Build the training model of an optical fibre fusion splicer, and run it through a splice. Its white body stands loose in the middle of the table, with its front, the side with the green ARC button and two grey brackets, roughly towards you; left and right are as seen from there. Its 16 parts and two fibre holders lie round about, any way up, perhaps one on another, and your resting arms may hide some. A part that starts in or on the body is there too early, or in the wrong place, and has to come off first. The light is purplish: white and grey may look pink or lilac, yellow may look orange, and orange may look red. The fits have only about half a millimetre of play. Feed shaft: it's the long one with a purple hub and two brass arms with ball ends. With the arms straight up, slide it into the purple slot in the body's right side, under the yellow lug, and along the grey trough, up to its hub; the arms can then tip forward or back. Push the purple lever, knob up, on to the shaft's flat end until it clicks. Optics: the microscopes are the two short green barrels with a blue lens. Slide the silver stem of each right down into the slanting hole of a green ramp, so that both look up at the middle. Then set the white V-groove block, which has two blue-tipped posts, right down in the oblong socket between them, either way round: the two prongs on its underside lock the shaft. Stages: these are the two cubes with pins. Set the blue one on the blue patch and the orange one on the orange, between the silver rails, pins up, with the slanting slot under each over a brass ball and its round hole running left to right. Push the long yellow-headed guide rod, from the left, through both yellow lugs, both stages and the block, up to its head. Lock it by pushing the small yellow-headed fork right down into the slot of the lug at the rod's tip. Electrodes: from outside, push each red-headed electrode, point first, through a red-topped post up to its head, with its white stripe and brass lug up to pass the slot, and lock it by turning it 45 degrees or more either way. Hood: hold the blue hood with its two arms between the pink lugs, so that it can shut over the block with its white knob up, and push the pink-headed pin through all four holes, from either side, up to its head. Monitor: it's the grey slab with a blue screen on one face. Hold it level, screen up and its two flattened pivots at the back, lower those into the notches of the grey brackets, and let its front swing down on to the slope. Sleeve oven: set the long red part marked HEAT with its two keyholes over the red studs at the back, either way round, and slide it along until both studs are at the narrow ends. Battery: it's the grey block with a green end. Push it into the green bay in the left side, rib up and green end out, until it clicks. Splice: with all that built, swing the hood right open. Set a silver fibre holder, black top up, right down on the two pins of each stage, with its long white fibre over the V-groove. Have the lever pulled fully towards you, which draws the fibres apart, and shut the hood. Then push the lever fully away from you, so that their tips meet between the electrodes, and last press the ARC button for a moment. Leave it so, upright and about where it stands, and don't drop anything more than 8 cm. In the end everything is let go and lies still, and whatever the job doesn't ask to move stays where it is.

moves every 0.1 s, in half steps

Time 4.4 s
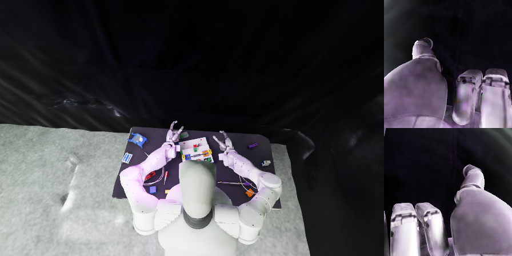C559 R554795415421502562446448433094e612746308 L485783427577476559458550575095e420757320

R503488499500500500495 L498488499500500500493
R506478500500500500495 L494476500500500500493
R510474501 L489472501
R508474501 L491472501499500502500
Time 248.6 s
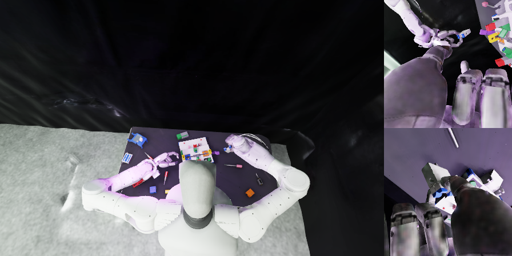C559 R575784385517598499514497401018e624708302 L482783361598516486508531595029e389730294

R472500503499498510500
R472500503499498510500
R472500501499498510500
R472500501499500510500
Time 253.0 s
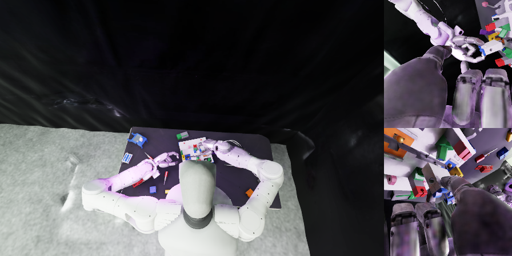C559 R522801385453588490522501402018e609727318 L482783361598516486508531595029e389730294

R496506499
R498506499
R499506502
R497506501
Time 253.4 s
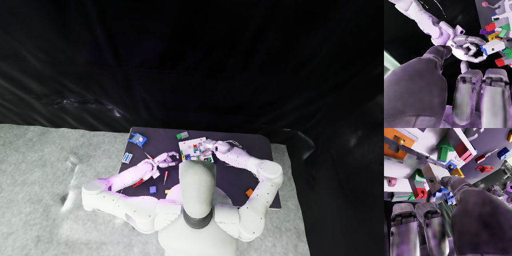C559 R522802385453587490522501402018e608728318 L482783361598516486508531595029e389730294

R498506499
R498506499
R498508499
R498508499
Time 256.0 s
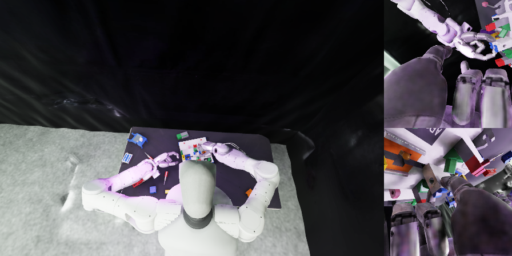C559 R522810386451587490522502402018e606732319 L482783361598516486508531595029e389730294

R500506500
R500506500
R500508500
R501508498
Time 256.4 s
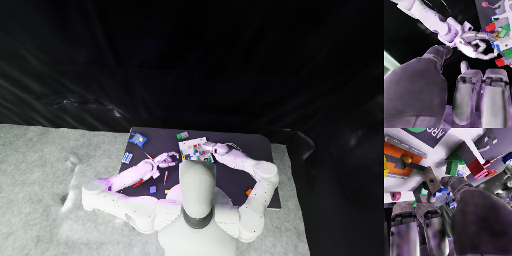C559 R522811386451587490522502402018e605733319 L482783361598516486508531595029e389730294

R501506498
hold
hold
hold
hold
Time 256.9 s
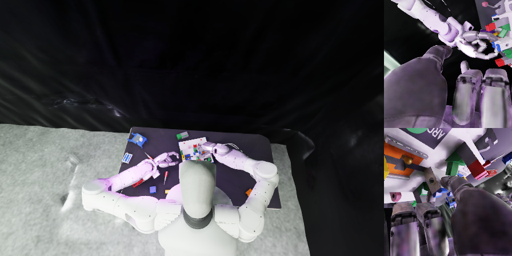C559 R522811386451587491522502402018e605733319 L482783361598516486508531595029e389730294

R500502500500500500517
R500502500500500500517
R500500500500502500507
hold
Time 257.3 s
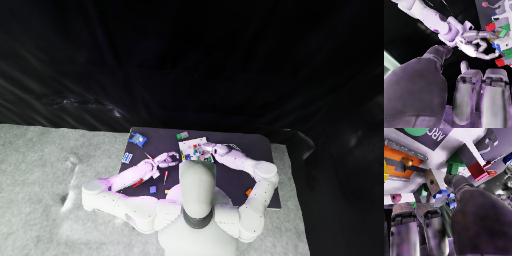C559 R522812386451587491522502402029e605733319 L482783361598516486508531595029e389730294

hold
hold
R506488502
R512478502
R509486503
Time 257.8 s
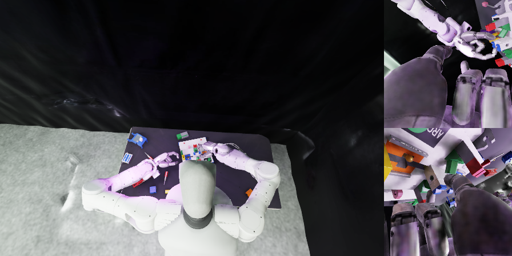C559 R523810386451587491521502402029e607732319 L482783361598516486508531595029e389730294

R508486503
R510478501
R514474503
R514478503
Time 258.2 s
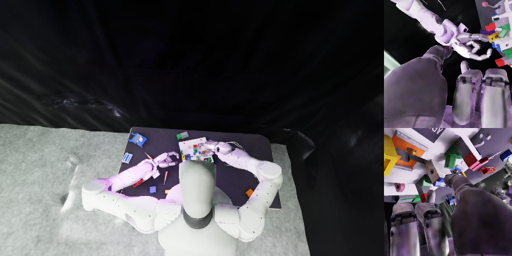C559 R525805386451587491521502402029e609730318 L482783361598516486508531595029e389730294

R506488500
hold
hold
hold
hold
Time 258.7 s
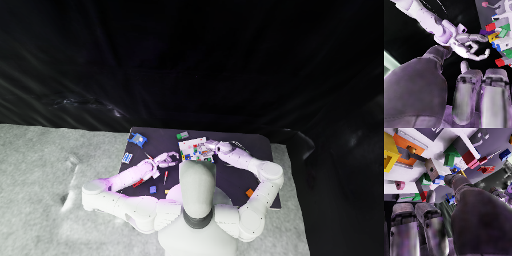C559 R526804386451587491521502402029e609729317 L482783361598516486508531595029e389730294

L492506493501500503524
L484512486502500507524
L480514485503500510511
L480514485503498510500
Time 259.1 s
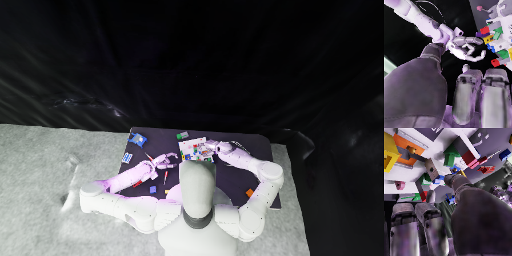C559 R526804386451587491521502402029e609729317 L479785358597522487506530595051e388728291

L480514485503498510500
L480514485502500511500
L481512487503498510500
L481512487504498508500
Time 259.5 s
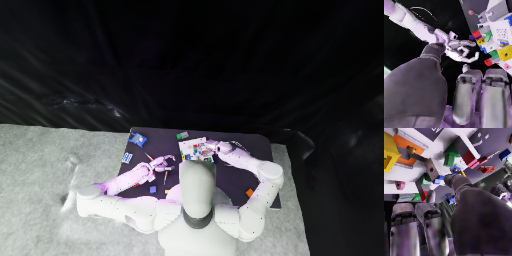C559 R526804386451587491521502402029e609729317 L475788355595529488503528596051e386727287

L482512485503500510500
L482512485503500510500
L480514485503498510500
L480514485501498509500
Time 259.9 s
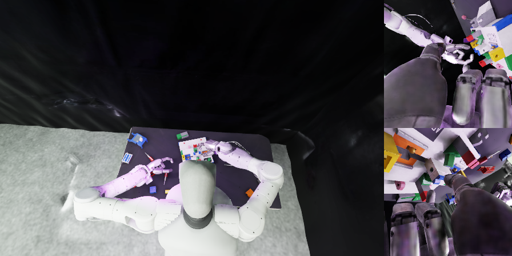C559 R526804386451587491521502402029e609729317 L471791352593536489501526597051e385725283

L479514487501498509500
L481512487503498510500
L482512485503498510500
L482514485503500510500
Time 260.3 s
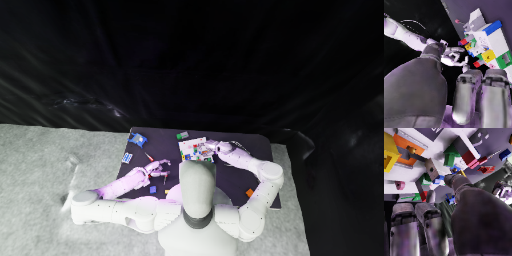C559 R526804386451587491521502402029e609729317 L467793349590543491499524597051e385723279

L480514485503500510500
L480512485503498510500
L480514485502498511500
L480514485502498511500
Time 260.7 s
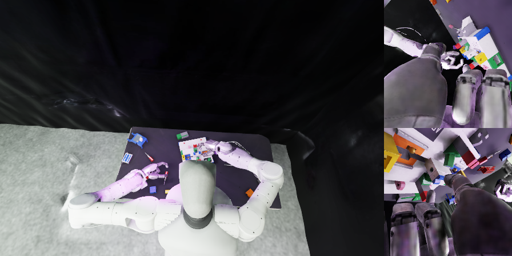C559 R526804386451587491521502402029e609729317 L463796345586550493496521598051e384721276

L481512487502498507500
L481512487502500507500
L482512485503500510500
L482512485503498510500
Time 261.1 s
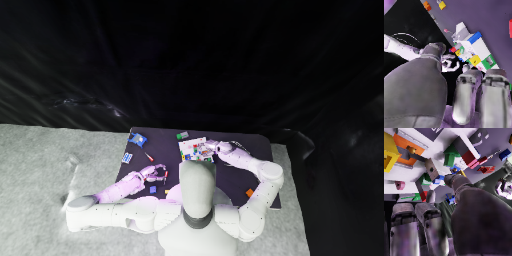C559 R526804386451587491521502402029e609729317 L459799342583555494494519598051e384720272

L480514485503498510500
L480514485503498510500
L480514485503498510500
L482512485503500510500
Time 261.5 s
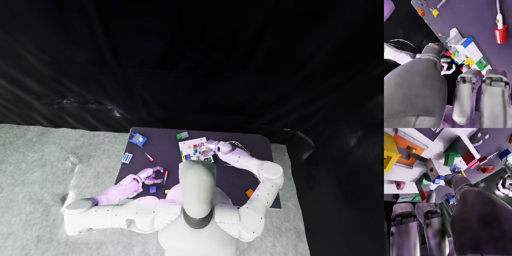C559 R526804386451587491521502402029e609729317 L455802339579561496492516598051e384718269

L484512486503500510500
L482512485503498510500
L480514485501498509500
L480514485501498509500
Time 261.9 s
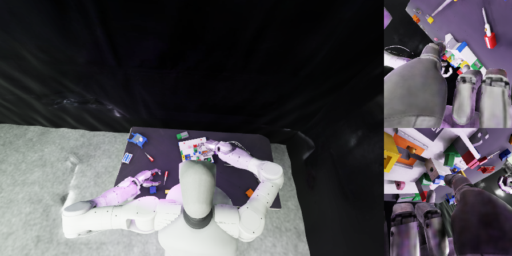C559 R526804386451587491521502402029e609729317 L451804336575567498490513599051e384716267

L480514485503498510500
L480512485503500510500
L481512487503500510500
L483512488503498510500
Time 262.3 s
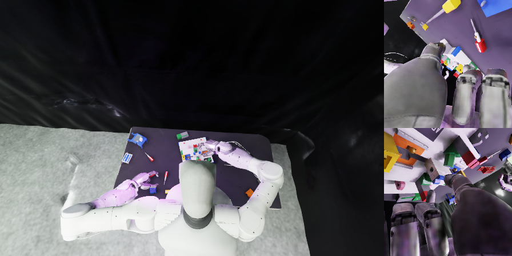C559 R526804386451587491521502402029e609729317 L447807333570571500489510599051e385715265

L482512485503498510500
L480514485503498510500
L480514485503500510500
L482512485501500509500
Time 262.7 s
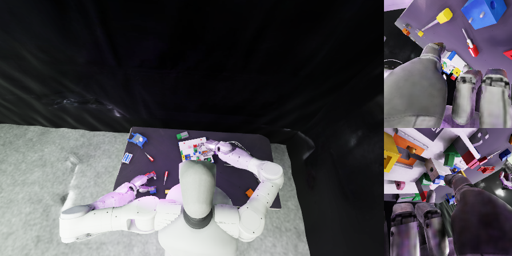C559 R526804386451587491521502402029e609729317 L443810329564577502488507599051e385713263

L482512485501498509500
L484512486503498510500
L490508492
L490506492501500504500
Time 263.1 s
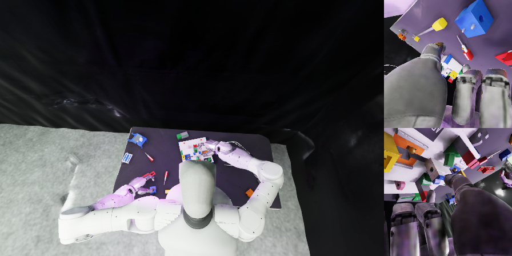C559 R526804386451587491521502402029e609729317 L440812327560580504487505599051e385712262

L489508490502500505500
L488508492502498505500
L488508492501498504500
L490506492501500504500
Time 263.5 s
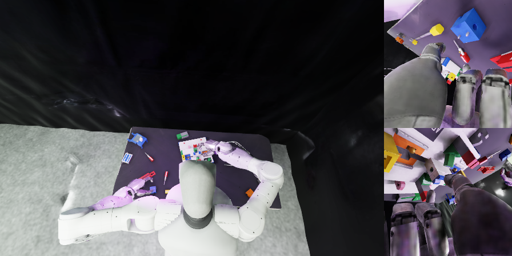C559 R526804386451587491521502402029e609729317 L438813325557582505486503599051e385712261

L492506493501500504500
L492506493501500504500
L493504496501500504500
L493504496
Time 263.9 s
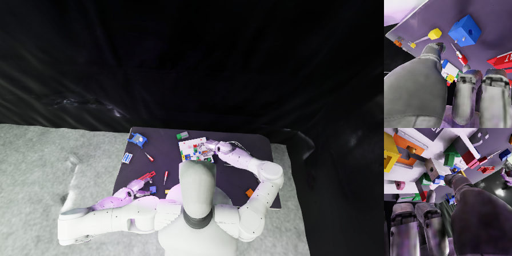C559 R526804386451587491521502402029e609729317 L436815324554584506486502599051e386711261

L493504496501500503500
L493504496501500503500
L495504496501498503500
L496504494501498504500
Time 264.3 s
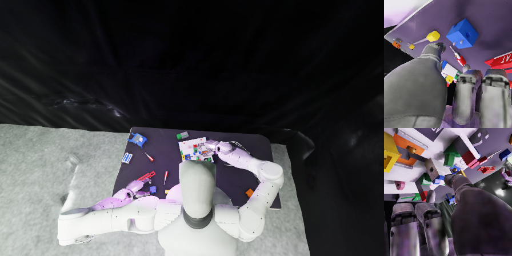C559 R526804386451587491521502402029e609729317 L435815323553585507485501599051e386711261

L494504494
L493504496501500503500e499494510
L495504496e498494512
L496506494501500503500
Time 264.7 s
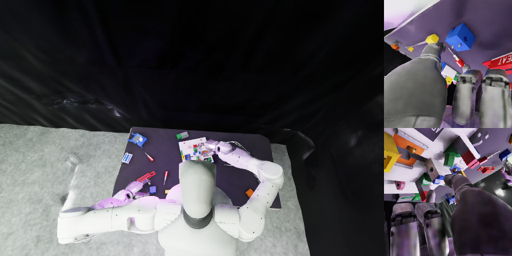C559 R526804386451587491521502402029e609729317 L434816322551586507485500599051e386710262

L495504496
L497502497
hold
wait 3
L506512500
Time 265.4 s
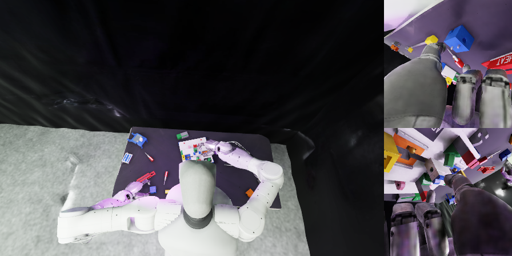C559 R526804386451587491521502402029e609729317 L433817322550586508485499599052e385710263

L511522499
L515524501499500502500
L514524503
L514522503
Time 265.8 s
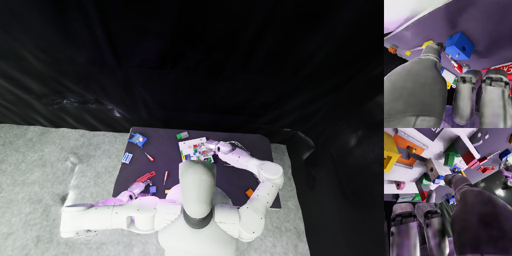C559 R526804386451587491521502402029e609729317 L435822322550586508485499599052e385714267

L514520503
L512520502
L510516501
L508512501
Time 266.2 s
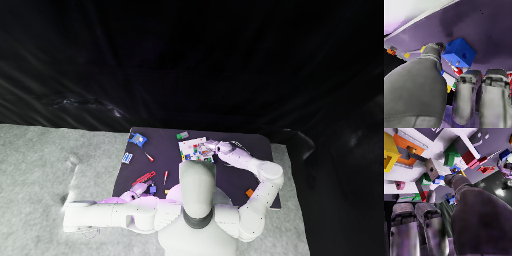C559 R526804386451587491521502402029e609729317 L438825322550586508485500599052e384717271

L504506501500500500480
L502502501500500500480
L500502500500500500494
hold
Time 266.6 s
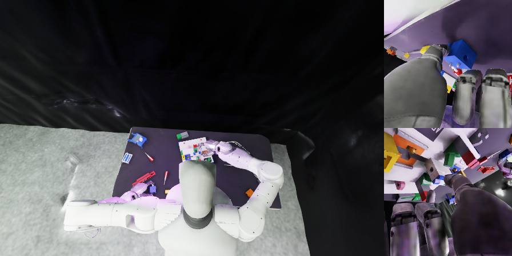C559 R526804386451587491521502402029e609729317 L439826322550586508485499599038e384718272

hold
hold
L500488500
L500476500
L498474499
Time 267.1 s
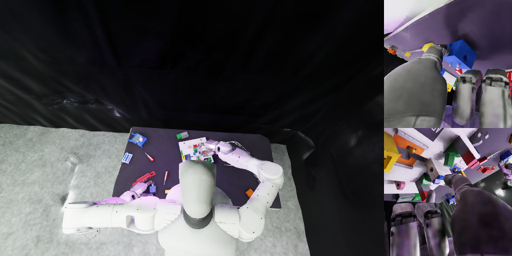C559 R526804386451587491521502402029e609729317 L439824322550586508485500599038e384716270

L498474499
L499472502
L499472502
L500484500
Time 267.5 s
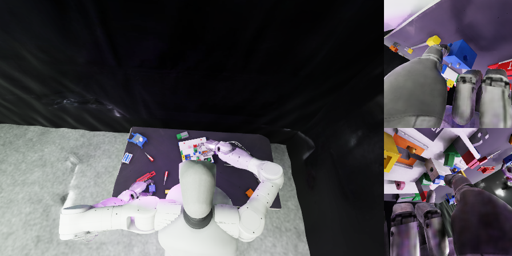C559 R526804386451587491521502402029e609729317 L438818322550586508485500599038e385712265

hold
hold
hold
R498496499499502502500 L502496511
R496490501497506503500 L503490522500498500500
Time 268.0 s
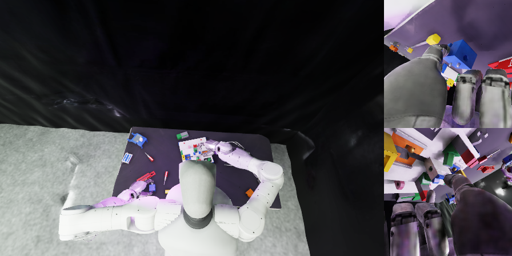C559 R526804386451587491521502402029e610729317 L439817323550586508485500599038e385712264

R494490500495508502500 L504488527501496498500
R494490498495506502500 L504490525
R494490498497506503500 L504490525500496500500
R494490498497508503500 L504490527498496499500
